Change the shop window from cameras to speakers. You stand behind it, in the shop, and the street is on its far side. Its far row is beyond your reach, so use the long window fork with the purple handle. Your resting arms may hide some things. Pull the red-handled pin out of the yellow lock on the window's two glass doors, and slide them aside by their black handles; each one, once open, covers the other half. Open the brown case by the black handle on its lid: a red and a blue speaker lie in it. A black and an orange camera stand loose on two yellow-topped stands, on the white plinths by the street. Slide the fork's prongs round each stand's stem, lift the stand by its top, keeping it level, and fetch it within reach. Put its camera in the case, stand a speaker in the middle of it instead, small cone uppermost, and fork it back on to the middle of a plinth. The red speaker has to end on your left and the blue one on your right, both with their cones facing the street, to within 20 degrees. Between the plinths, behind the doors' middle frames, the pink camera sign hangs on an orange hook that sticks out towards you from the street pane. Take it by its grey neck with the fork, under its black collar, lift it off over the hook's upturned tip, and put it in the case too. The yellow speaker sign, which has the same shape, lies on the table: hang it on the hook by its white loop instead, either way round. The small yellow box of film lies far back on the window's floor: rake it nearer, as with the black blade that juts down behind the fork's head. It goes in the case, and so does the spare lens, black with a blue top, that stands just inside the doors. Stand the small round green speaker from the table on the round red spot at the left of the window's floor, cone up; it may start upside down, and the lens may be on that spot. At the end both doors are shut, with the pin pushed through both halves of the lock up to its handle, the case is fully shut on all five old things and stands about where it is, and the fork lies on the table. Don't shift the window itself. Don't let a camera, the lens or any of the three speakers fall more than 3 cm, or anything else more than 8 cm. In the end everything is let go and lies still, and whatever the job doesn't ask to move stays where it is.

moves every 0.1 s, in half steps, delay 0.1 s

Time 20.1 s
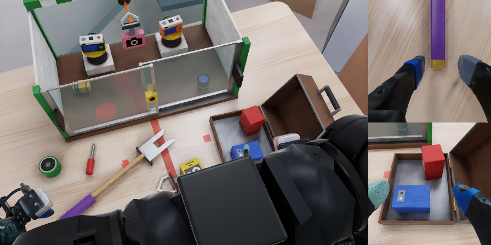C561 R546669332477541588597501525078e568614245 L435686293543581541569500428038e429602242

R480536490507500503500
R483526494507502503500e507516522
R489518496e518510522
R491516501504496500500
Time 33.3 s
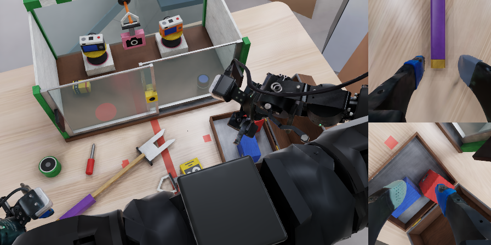C561 R533667350482591538548475584037e590604309 L435686293543581541569500428038e429602242

R513484516515524523500
R513484516515524523500
R513484516513526522500
R511486515512526524500
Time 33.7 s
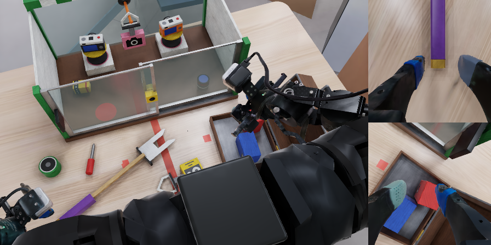C561 R534663354474581552567476571037e593602306 L435686293543581541569500428038e429602242

R509484516514524525500
R511486515513524522500
R510486514512524524500
R507486515514524525500
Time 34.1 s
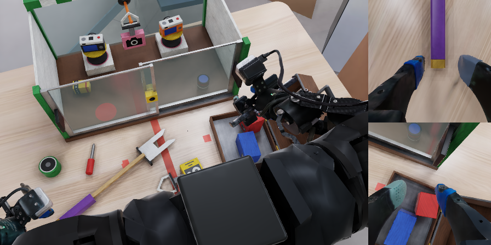C561 R535659358470570565582483555037e595602303 L435686293543581541569500428038e429602242

R508488518514526525500
R506494517511524523500
R506496517511522521500e489538466
R504502518508518518500e485542467
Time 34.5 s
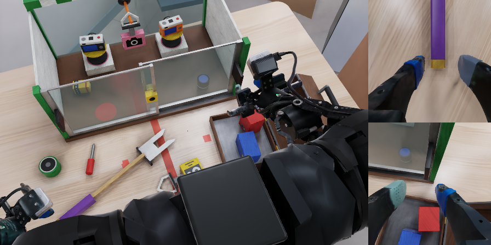C561 R536656363471557577592493539037e595605299 L435686293543581541569500428038e429602242

R501510515505516515500
R494520521503508510500
R492524527502504505500
R493520530
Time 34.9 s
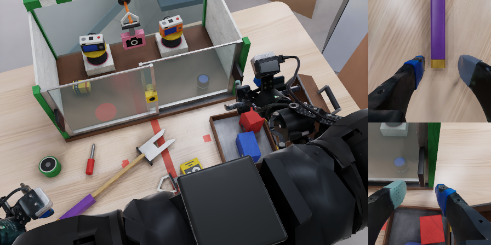C561 R537659367474552581595500531037e591612295 L435686293543581541569500428038e429602242

R491510518
R492506516e481522493
R493508514e482522491
R497512514
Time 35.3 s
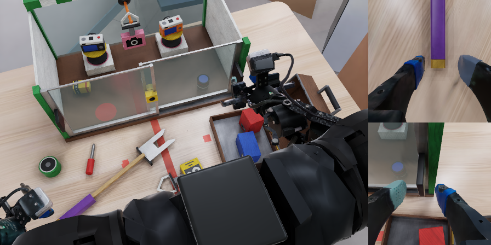C561 R535661371473550582595500531037e588616296 L435686293543581541569500428038e429602242

R498514510
R497508514
R495506513
R494506511
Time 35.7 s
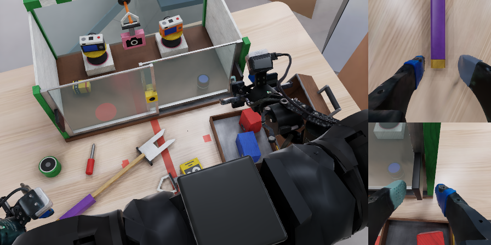C561 R535664373474551582596500530037e586618296 L435686293543581541569500428038e429602242

R496504505
Re494508493
R499500502503498499463e494506493
R501500503502500501463
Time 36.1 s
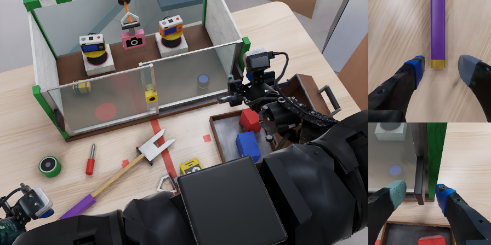C561 R534664374473550582595500531029e584619296 L435686293543581541569500428038e429602242

R503504499500500500479
R502500501500500500494
R502500501500500500493
R502500501500500500493
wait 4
R471500491
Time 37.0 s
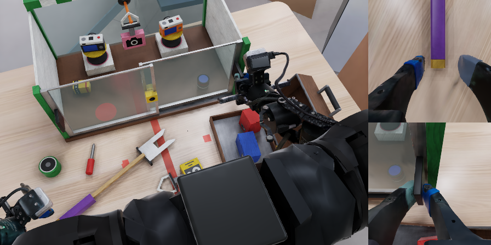C561 R534664374473550582595500531008e583620296 L435686293543581541569500428038e429602242

R444500483
R421502472
R412502472
R418500474e445536486
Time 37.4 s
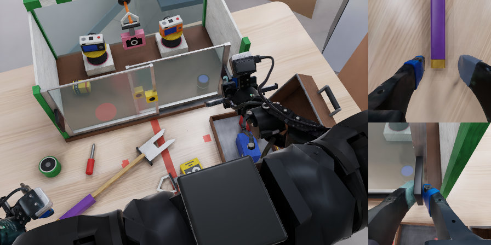C561 R525664371475550583596499530008e579623296 L435686293543581541569500428038e429602242

R420500474e439536481
R418500474
R422500475
R419500472
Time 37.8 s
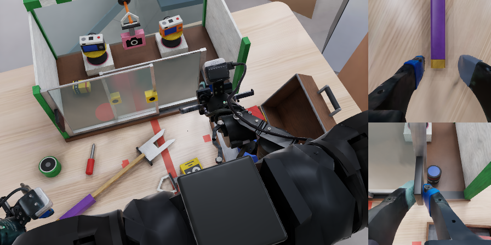C561 R512664367475549583596499529008e568629293 L435686293543581541569500428038e429602242

R422500475e429522478
R426500476e428520469
R449500483
R457502484
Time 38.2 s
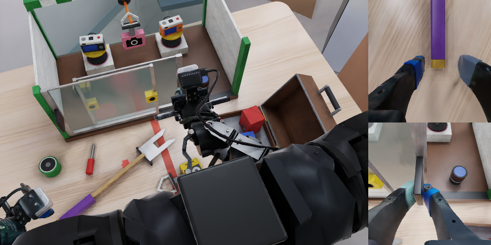C561 R499664363475549583595499530008e558632291 L435686293543581541569500428038e429602242

R461500485
R461500485e456504479
R466500487e460504476
R470500489
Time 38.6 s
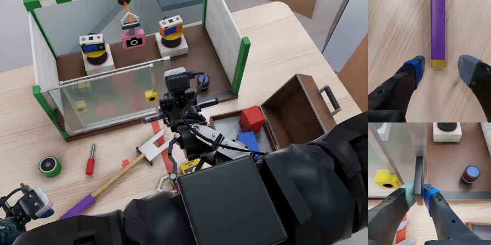C561 R493664361474550583595499530008e552633289 L435686293543581541569500428038e429602242

R476500491
R479498494
R479500492
R478500492e476500489
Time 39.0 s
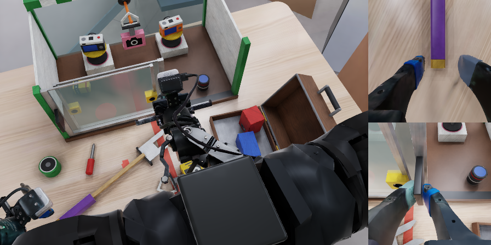C561 R490664360474550583595500530008e548633287 L435686293543581541569500428038e429602242

R479500492e477500487
R485498494
R491498496
R491498496
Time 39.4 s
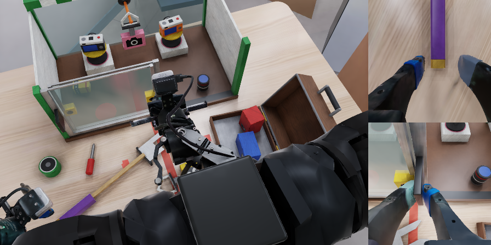C561 R488664359474550583595500530008e545633285 L435686293543581541569500428038e429602242

R493498497
R493498497
R493498497
R493498497
R494498498
R494498498
R494500498
R494500498
R496500499
R496500499
R494500498
R495500496
R496500499
R496500499
R497500497
R496500499500500500527 L504518508
R496500499500500500527 L508538514
R502500501500500500519 L514544514
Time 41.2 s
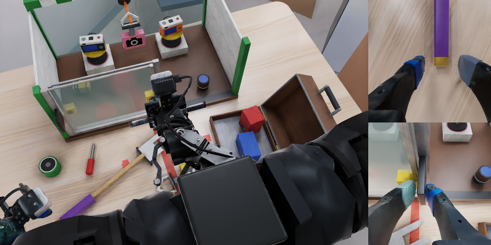C561 R486664359473550582595500531022e545633285 L434688294542581541570500428038e430604242

R514500507 L513540511
R521484491 L502522507
R525466473 L501506503e495498513
R522464470 L500500500500502500470e492490510
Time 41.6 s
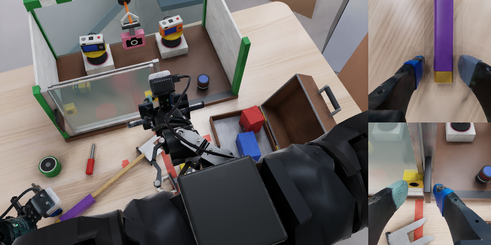C561 R486661357472550582595501532033e546633284 L436694296543581541570499428038e432610246

R521472474e516500468 L499500497499502502470
R528472487502496501500e522500470 L499500502502500501484
R536470496501494503500 L497500501502500501489
R552462503507490505500 L500500500500500500489
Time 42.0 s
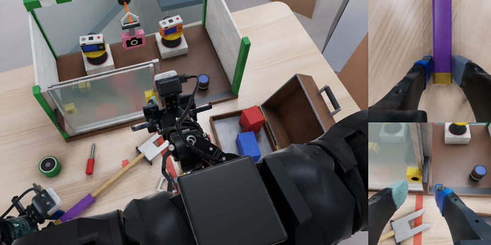C561 R490655353469549581594502534033e551633280 L436694296543581540569500428020e432609247

R564458505511484504500 L502500501500500500489
R563466504510488502500
R564468500510488502500e567482480 Le495492509
R564462494511484504500e574474474 Le495492509
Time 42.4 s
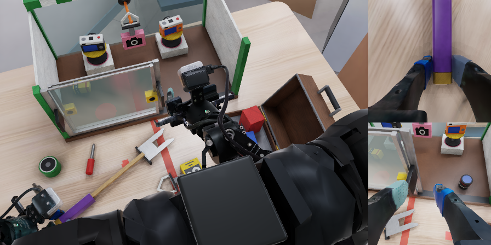C561 R499647353459543580590504544033e563631278 L436694296543581541569500428020e431609247

R571464492512486502500
R570466490513484500500
R570464490514482503500
R567466491513484500500
